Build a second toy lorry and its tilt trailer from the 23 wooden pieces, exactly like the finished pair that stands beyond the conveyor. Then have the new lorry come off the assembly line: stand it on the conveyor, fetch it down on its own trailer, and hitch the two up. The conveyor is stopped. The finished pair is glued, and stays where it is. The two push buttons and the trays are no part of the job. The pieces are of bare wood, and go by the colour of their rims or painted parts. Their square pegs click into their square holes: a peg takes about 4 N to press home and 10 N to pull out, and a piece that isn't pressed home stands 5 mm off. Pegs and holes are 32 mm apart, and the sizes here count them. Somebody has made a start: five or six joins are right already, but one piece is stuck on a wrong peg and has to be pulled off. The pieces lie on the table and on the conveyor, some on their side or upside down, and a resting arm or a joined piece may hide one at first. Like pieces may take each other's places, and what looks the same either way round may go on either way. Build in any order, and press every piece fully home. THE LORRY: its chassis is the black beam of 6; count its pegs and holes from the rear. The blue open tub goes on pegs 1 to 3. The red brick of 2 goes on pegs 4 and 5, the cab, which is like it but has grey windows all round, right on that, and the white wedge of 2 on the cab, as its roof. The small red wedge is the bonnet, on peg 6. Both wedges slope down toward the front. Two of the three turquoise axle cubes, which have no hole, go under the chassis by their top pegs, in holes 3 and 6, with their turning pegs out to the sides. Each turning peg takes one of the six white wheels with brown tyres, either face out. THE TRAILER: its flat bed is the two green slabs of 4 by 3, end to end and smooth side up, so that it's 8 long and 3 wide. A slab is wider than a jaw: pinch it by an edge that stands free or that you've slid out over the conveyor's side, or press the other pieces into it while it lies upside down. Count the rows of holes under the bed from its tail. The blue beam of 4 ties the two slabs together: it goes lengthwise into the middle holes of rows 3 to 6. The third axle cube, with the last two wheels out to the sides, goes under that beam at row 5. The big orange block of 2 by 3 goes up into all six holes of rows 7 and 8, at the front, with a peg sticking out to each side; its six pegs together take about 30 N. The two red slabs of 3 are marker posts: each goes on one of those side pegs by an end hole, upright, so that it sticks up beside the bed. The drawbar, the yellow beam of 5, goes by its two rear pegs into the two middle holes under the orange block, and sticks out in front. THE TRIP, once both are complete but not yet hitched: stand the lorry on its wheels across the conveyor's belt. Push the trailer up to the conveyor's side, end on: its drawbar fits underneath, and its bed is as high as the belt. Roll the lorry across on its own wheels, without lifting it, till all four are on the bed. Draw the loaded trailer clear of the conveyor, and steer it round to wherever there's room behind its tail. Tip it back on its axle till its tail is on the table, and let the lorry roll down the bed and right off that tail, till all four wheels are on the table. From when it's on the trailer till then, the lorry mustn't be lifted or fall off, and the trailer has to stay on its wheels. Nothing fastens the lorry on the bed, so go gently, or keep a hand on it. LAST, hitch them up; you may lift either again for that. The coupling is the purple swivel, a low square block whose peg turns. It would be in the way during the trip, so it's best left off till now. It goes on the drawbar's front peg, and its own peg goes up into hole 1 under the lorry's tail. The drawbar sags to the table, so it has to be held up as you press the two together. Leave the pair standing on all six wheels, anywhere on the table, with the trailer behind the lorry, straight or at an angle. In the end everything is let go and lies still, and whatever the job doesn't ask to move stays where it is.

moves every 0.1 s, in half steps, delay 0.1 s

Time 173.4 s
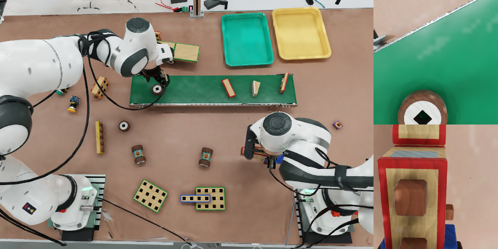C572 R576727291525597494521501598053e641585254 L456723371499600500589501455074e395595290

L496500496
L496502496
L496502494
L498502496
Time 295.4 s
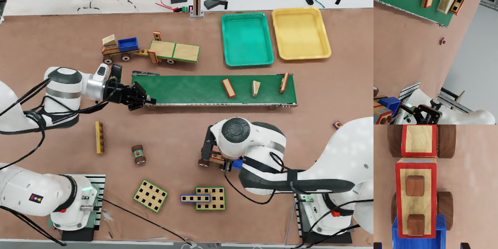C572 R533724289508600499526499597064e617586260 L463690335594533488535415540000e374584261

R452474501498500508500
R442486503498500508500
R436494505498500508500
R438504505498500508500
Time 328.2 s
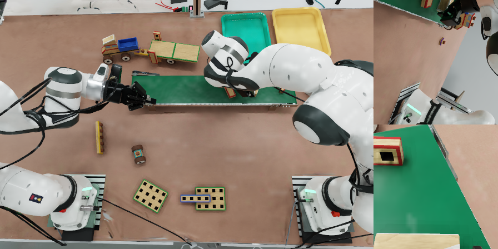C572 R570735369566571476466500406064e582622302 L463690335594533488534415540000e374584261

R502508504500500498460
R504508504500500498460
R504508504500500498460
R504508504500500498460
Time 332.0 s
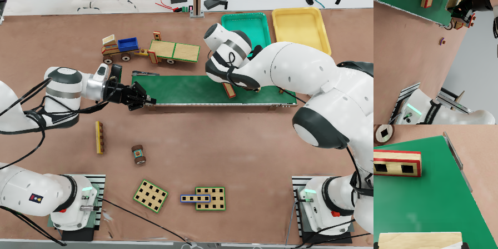C572 R573729374564573478470498405063e584618299 L463690335594533488535415540000e374584261

R623414458493476574490
R639434446491472582490
R643448440491470588490
R637458438491470588490
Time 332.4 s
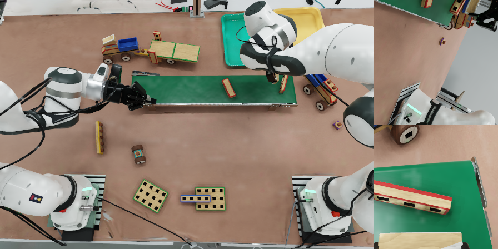C572 R590719377541590482485487402063e603600292 L463690335594533488535415540000e374584261

R629466444493468586490
R619470452497468584490
R613472460499468582490
R610476467499468580490
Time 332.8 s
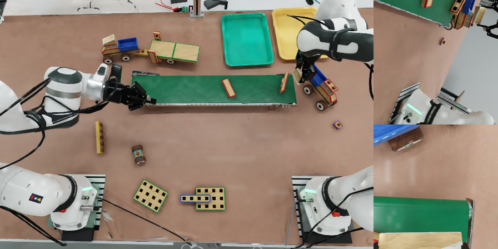C572 R613716373501598480508480402063e624590284 L463690335594533488535415540000e374584261

R608476473499466580490
R608478475497466578490
R610480485495466578490
R602488497493468568490
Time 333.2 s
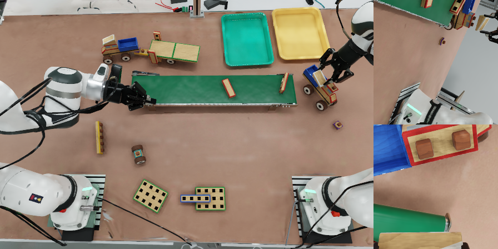C572 R633713368463590477531488406063e633590285 L463690335594533488535415540000e374584261

R592500507491470558490
R564510511491474542490
R538512511492478532490
R508506508494486520490
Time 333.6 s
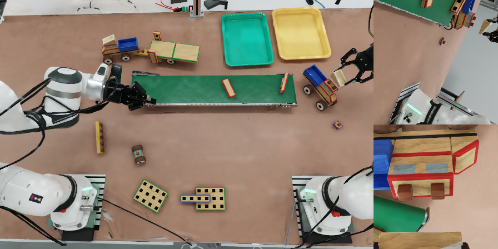C572 R650712367442576470544498410063e635598301 L463690335594533488535415540000e374584261

R490494506496490512490
R484482502496494508490
R482474498498498508490
R484474496498500508490
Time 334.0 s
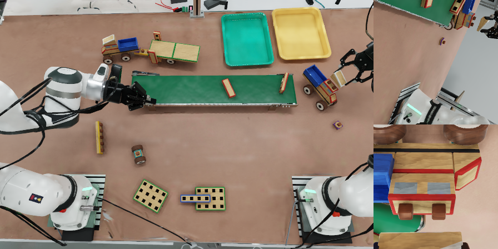C572 R651715369441573466549499413063e635604308 L463690335594533488535415540000e374584261

R486478494498500506490
R488482494498500506490
R490484494
R494488496
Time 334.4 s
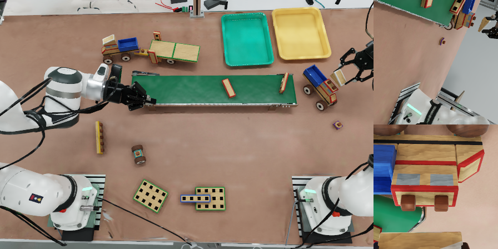C572 R650713369439571465549499413063e636604308 L463690335594533488535415540000e374584261

R496490496
R498492496
R498496496
R498500494
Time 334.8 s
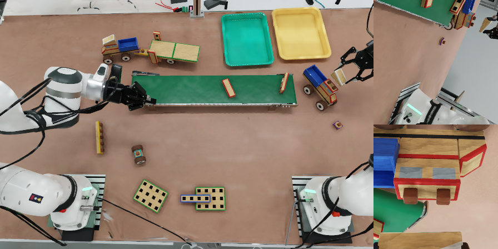C572 R650711369438570465549500413063e637603308 L463690335594533488535415540000e374584261

R498504494
R500504492
R500504494
R502504494
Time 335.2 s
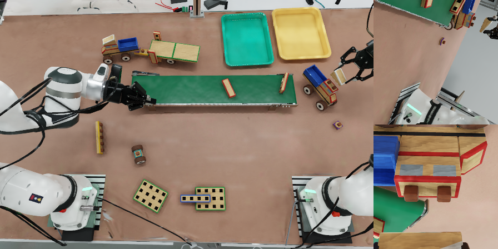C572 R649711369438570465549500413063e637603307 L463690335594533488535415540000e374584261

R502502496
hold
hold
hold
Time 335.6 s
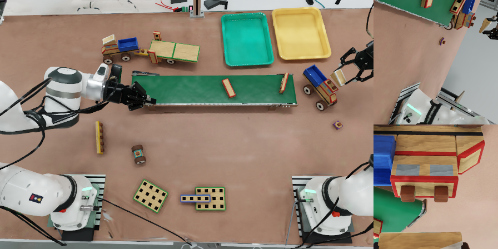C572 R649711368438570465549499413063e637603307 L463690335594533488535415540000e374584261

hold
hold
hold
hold
hold
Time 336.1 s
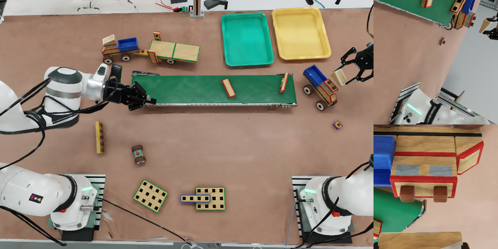C572 R650711368438570465549499413063e637603307 L463690335594533488535415540000e374584261

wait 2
R500504502
R500508500
R500520500
R500528500
R500536500
R502540502
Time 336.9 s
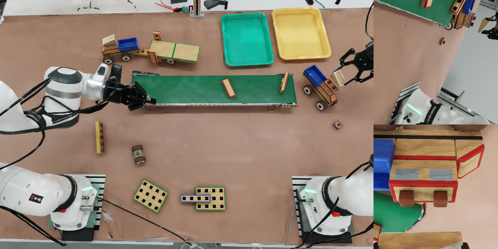C572 R649713368439571465549499413063e636603307 L463690335594533488535415540000e374584261

R504540504
R506538506
R508536508
R508534508
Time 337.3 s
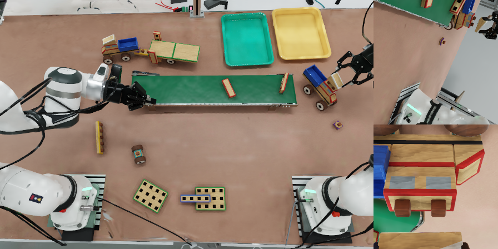C572 R649716367439571465548498413063e636603308 L463690335594533488535415540000e374584261

R508530510
R506526510
R506524510
R506520512
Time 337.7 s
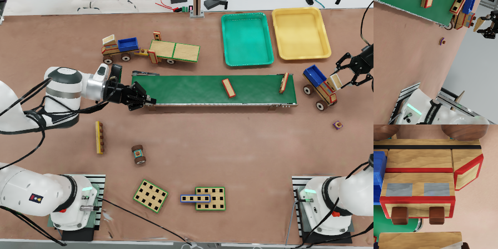C572 R649718367440572464548497413063e636604308 L463690335594533488535415540000e374584261

R508520512
R508520512
R508520512
R506518512
R506512512
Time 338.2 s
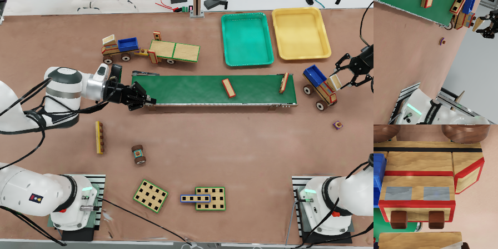C572 R649719367439571464549498413063e636605309 L463690335594533488535415540000e374584261

R506506512
R502498510
R502496506
hold
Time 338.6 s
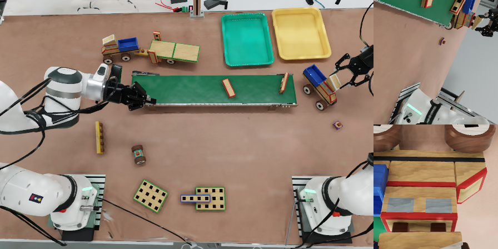C572 R650721369439571465549499413063e636607311 L463690335594533488535415540000e374584261

R498496498
R498496496
R498496496
R498496496
R498496496
R498496498
R498496498
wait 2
R498504500
R498508502
R498514502
R496518502
R498518502
R498516502
R498516502
R498516502
R498516502
R498516502
R498516502
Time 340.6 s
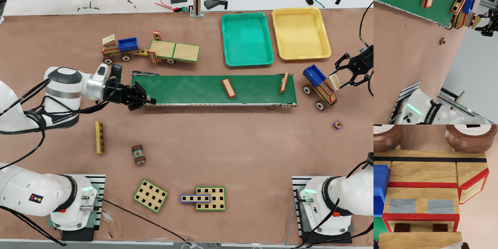C572 R649721368438570465549499413063e636607312 L463690335594533488535415540000e374584261

R498512502
R500506502
R500504502
R500504500
R498504500
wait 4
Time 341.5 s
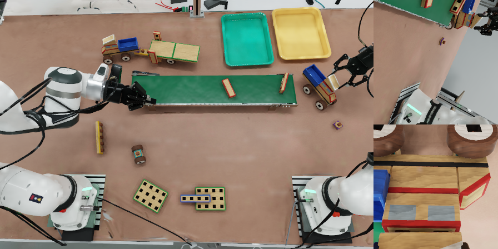C572 R649723369438571465549499413063e636608312 L463690335594533488535415540000e374584261

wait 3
R500504498
R500508498500500498490
R502514498
R504520496
R506526496500498496490
R508534494
R510536494500498494490
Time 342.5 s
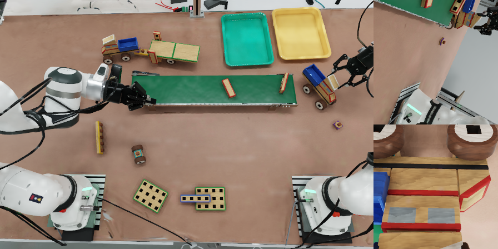C572 R649723369439571465549499413063e636608312 L463690335594533488535415540000e374584261

R510542494500498494490
R510542494500498494490
R512542494500498494490
R510538494
R508532494500500496490
R506524494
R504518496500500498490
R502514496
R502510496
R502510496
R502510496
R502510496
R502510496
R502510496
R502510496
R502510496
R502510496
R502510496
R502510496
R502510496
R502510496
R502510496
R502512496
R502514496
R504522496
R506528496
R508536496500500494490
R510544494500498492490
R512548494498498492490
R512552494496498490490
R512554494494498490490
R512554494494498492490
R514554494496498494490
R514552494500498498490
R514552494502498494490
R512552494504498492490
R512554494504498488490
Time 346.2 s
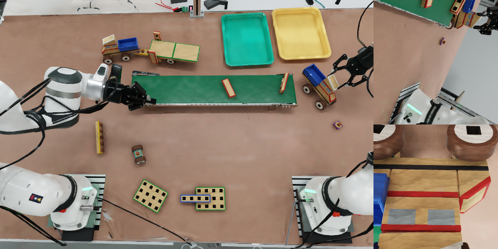C572 R649724369438571465549500413063e636608313 L463690335594533488535415540000e374584261

R512554494502498486490
R512554494500498486490
R512552494498498488490
R512552494500498490490
R512550494500498492490
R510542496500498494490
R508534496
R504526496500498496490
R502516498500500498490
R502512498
R500508498
R500508498
R500508498
R500508498
R500508498
R500508498
R500508498
R500508498
R500508498
R500508498
R500508498
R500508498
R500508498
R500508498
R500510498
R502512498
R504518498502500498490
R504524498
R506530496504498498490
R508538496506498498490
R510540496506498496490
R510544496506498496490
R510542496506498496490
R510542496506498496490
R508538496506498498490
R508532498506498498490
R504524498506500500490
R502516498506500502490
R502512498506500502490
R500510500506500502490
R500510500506500502490
R500510500506500502490
R500510500506500502490
R500510500506500502490
R500510500506500502490
R500510500506500502490
R500510500506500502490
R500510500506500502490
R500510500506500502490
R500510498506500502490
R500510498506500502490
R500510500506500502490
R500510498506500502490
R500512498
R502512498
R502518498502500498490
R504524498500500496490
R506530498496498492490
R508538498492498490490
R510542498490498488490
R512548498486498486490
R512548496488498486490
R514548492488496488490
R514546490492494488490
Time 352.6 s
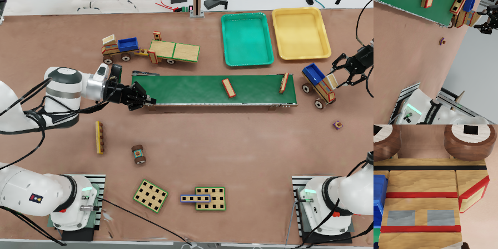C572 R649724371439571464547497412063e636609313 L463690335594533488535415540000e374584261

R516544488492496490490
R514538488494496492490
R512530488496496494490
R508522488498496496490
R506514490500496498490
R506510490
R504506490500496500490
R504506490
R504506490
R504506490
R504506490
R504506490
R504506490
R504506490
R504506490
R504506490
R504506490
R504506490
R504506490
R504506490
R504506490500498500520 L490506504502502504540
R504504492500498500520 L478512510504504508540
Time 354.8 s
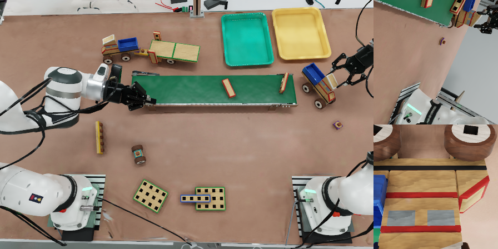C572 R648724371439571464548497412063e636609314 L463690335594533488535415540001e374584261

R502502494500498500520 L448526519510510520540
R502496496500500500513 L422538533516514530540
R502488502 L391550555521518540536
R502480504 L373556568525522548522
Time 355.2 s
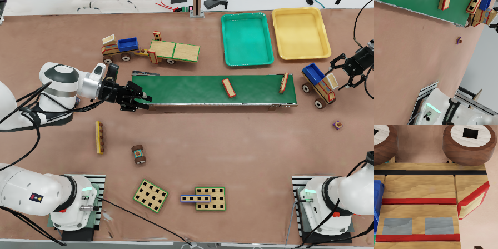C572 R648726370439571463548496413083e636609314 L455694335589542484545417534049e373584261

R502478506 L363562574527524552509
R502478506 L361566578527524554500
R506474508 L361572578527526554500
R508470508 L361574580527526554500
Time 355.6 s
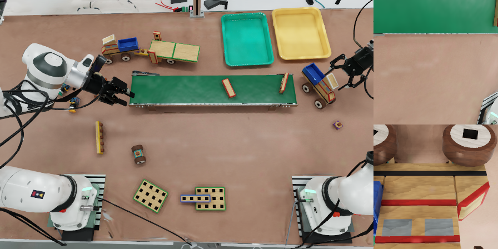C572 R648726370439571463548496413083e636610314 L433703343573566482569429516065e372584263

R520458516 L361576580527528554500
R530446522 L361576582527528554500
R542432527 L361574582527528554500
R548424527 L361572582527530554500
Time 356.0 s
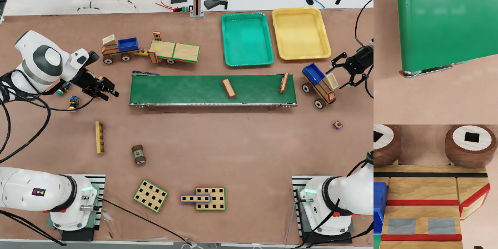C572 R650725372439571465548497412083e637610314 L411714352548586484587451496065e372584267

R544430521 L361572580527530554500
R540438515 L361570580527528552500
R528456506494500496500 L375564576523526546500
R520468500492500496500 L389558569521522542500
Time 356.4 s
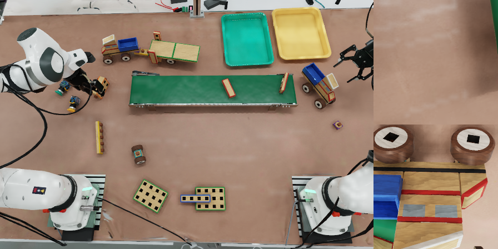C572 R654718375438571467547501412083e639610314 L388725361519598491595479478065e372586273

R514474496492500496500 L419546553518518532500
R512476494492498496500 L443534543514514522500
R512476494492500496500 L472520530510508512500
R512474494492500496500 L488510522506506508500
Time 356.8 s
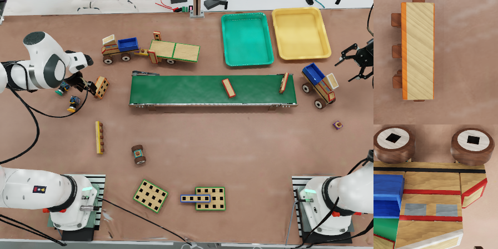C572 R655717376438571467547501412083e640610314 L375731367503600497595497469065e372587279

R514478496492500496500 L496504518506504504500
R512484498496498496500 L498500518506502504500
R506492498 L498500518506502502500
L498500516506502502500
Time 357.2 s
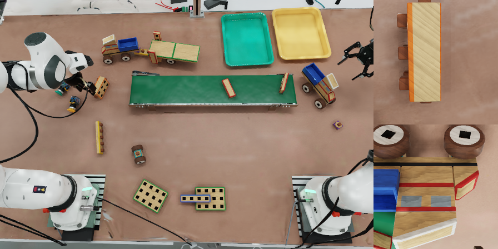C572 R656714376439571465547497412083e640610314 L374732367501600498595498468065e372587280

R498504498 L500502514
R496504498 L500504508
R496504498 L500504504
L502504502
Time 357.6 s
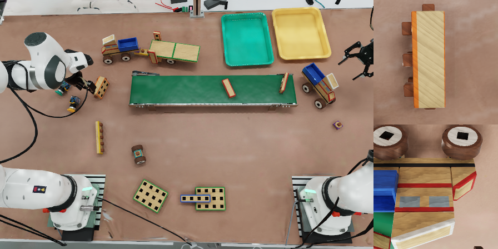C572 R657714375439571464548497412083e640610314 L374732369500600500594500467065e372587280

hold
hold
hold
hold
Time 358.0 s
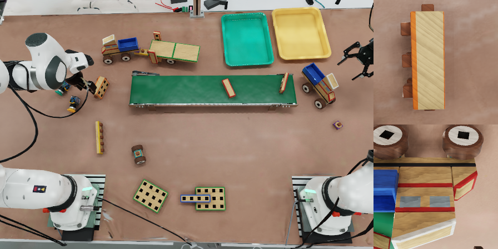C572 R656714375439571464548497412083e640610314 L374732369500600500594500467065e372588281

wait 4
L502502506
L502506510
L506518518
L508528526
L510542530
L510550530
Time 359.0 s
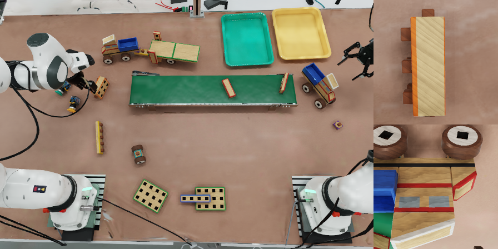C572 R656714375439571464548496412083e640610314 L374734371500600501594500467065e372588283

L508554524
L506552518
L504546512
L504540508
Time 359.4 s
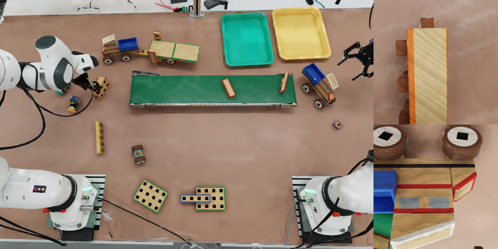C572 R656715375440571464548496412083e640610314 L375741373500600501594500467065e372591291

L502530506
L502524506
L502516504
L502510504
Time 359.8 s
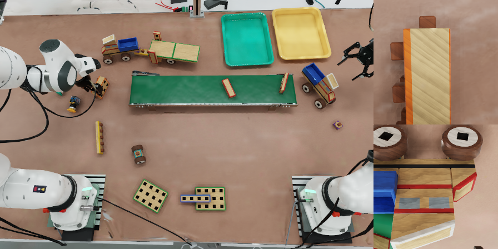C572 R656715375440571464548496412083e640610314 L375746374500600500594500467065e373594295

L504506504
L504502504
L502502504
L502502504
L502502504
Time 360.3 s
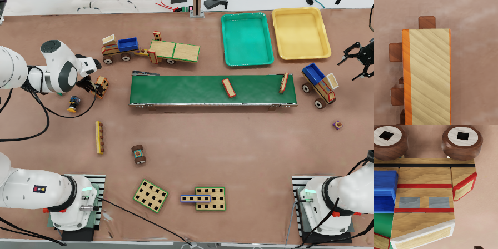C572 R656714375439571464548497412083e640610314 L375747374500600500594500467065e373594296

L502502504
hold
hold
hold
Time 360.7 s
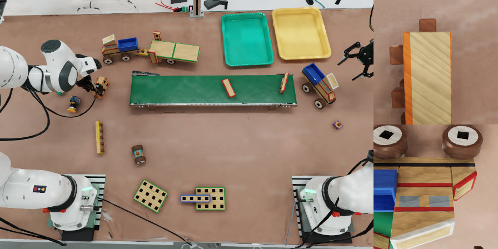C572 R656714375439571464548497412083e640610314 L375747374500600500594500467065e373594296

hold
hold
hold
R490492498 L502498498500500500460
R480486494502498500500 L502498498500500500460
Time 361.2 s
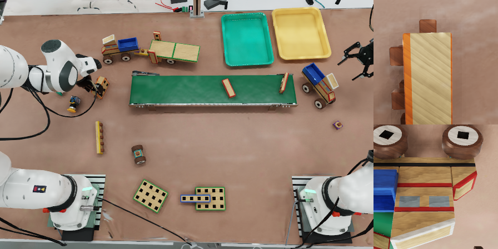C572 R656714375439571464548497412083e639609314 L375747374500600500594500467064e373594296

R448474483508492500500 L502498498500500500460
R418462473514488498500 L500498498500500500460
R381456456520482496500 L498498498500500500460
R353452442526478496500 L498496498500498500460
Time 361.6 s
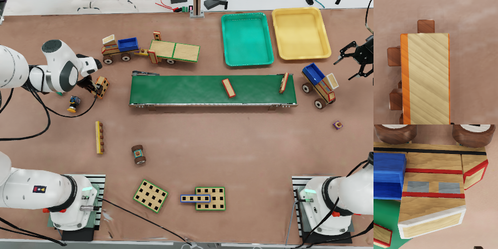C572 R649712374441573465551500414083e637605309 L376747374500600500594500467043e373594296

R335456432528476496500 L498488498500498500460
R329462424530476498500 L500480498
R329468424530476498500 L502458498
R333472426530478498500 L502436498
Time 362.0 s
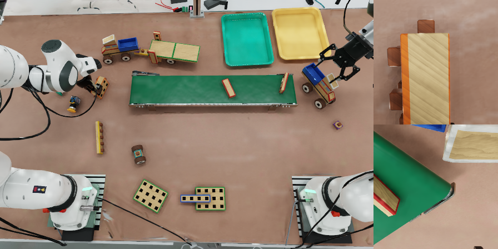C572 R625707367447579468563512423083e632593291 L375747375500600501594500467043e373594296

R339474430528478496500 L506408494
R343476434528480496500 L508384490498502498490
R345478438528480494500 L530372478498502492490
R347480440530480494500 L550370469498504488490
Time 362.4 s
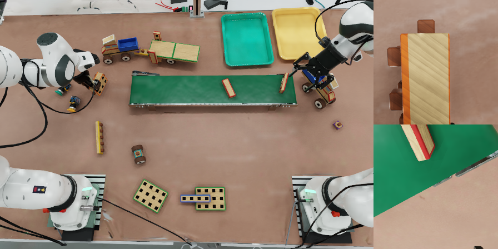C572 R597705357451583474573523436083e634586273 L376738376500600500595500467043e373591290

R347482442530480494500 L591382455498506478490
R347482446530480494500 L621398444498512470490
R345484448528480496500 L645420432498514466490
R343484452528480496500 L653440424498516464490
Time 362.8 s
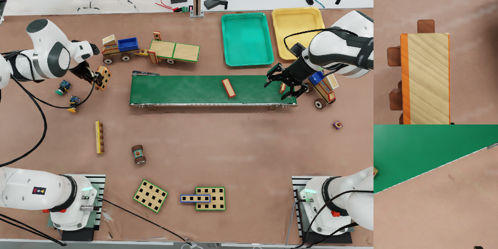C572 R572704348456588481582530451083e636585264 L390722373512599499594488468043e374587278

R341484454528480498500 L655454420499516462490
R337486456528482498500 L653462422499516462490
R349486460524484500500 L651466424499514462490
R360490466520486500500 L651468426501514462490
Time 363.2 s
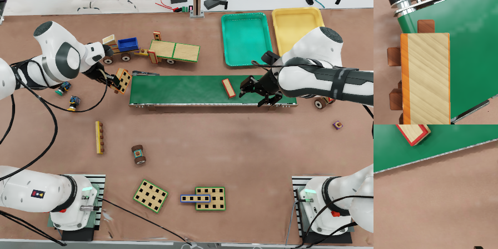C572 R548703339460591491588535469083e634584261 L416716364532595496588469464043e376585272

R396496483514492500500 L653472426501514460490
R422504497508496498500 L653474426501514460490
R454508511 L651478428501514462490
R472510522 L651482432501514462490
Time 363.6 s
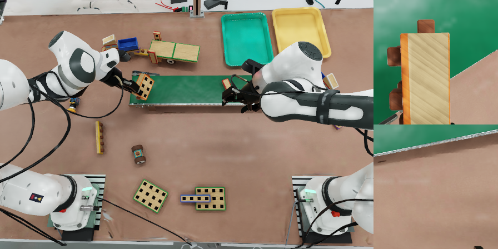C572 R533701332460591496590539480083e632584260 L442713355551586492578451461043e378585270

R480506526498504496500 L653490436501514462490
R480504526498506498500 L655498442501514460490
R480504526498506498500 L657506448501514460490
R482504524496504498500 L663510456501514460490
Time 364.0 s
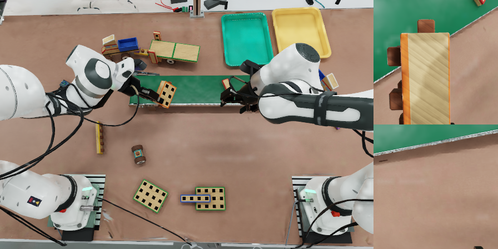C572 R532701332460591497590539480083e630584261 L469711342569572488562434458043e383586272

R484506522 L667514460501514460490
R488506516 L673516460501512460490
R494506510 L673522460501512458490
L673526460501512458490
